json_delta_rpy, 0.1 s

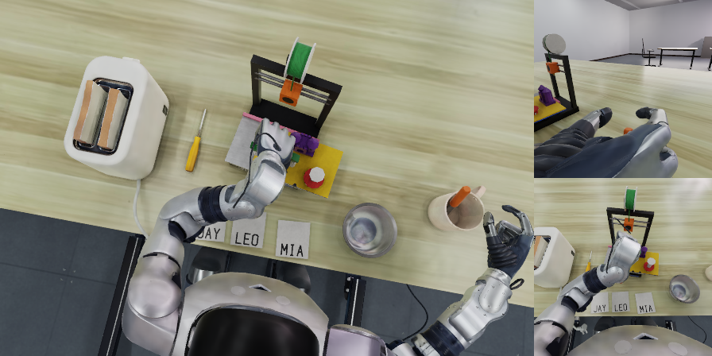R 261 -405 192, 86 51 0, 51 -86 -2, 27, tips -4 76 134, -2 117 133, -11 81 86, -26 81 86, -39 85 77. L 300 21 152, -5 13 -99, 97 -24 -8, 14, tips 4 82 131, 2 111 132, 12 82 88, 27 82 88, 40 86 80. Camera 132 14 819, 17 1 -98, 19 -98 2

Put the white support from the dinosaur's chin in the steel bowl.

{"right": {"grip": 0.34}, "left": {"grip": 0.00}}
